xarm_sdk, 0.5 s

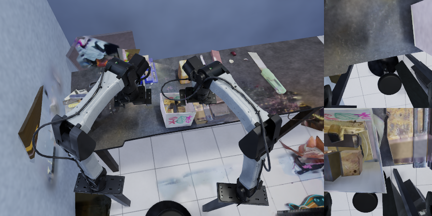R 325 -85 199, 17 5 -98, 14 -99 -3, 97. L 288 164 220, 11 -6 -99, 11 -99 7, 98. Camera -142 26 927, 51 3 -86, 7 -100 0
right.set_servo_cartesian([325.1, -85.3, 199.3, -178.2, -9.9, 8.0])
right.set_gripper_position(841)
left.set_servo_cartesian([288.2, 163.7, 219.9, 176.1, -5.9, 7.0])
left.set_gripper_position(847)

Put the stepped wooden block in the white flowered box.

right.set_servo_cartesian([316.8, -170.0, 221.4, -178.7, -10.0, 8.3])
right.set_gripper_position(847)
left.set_gripper_position(850)
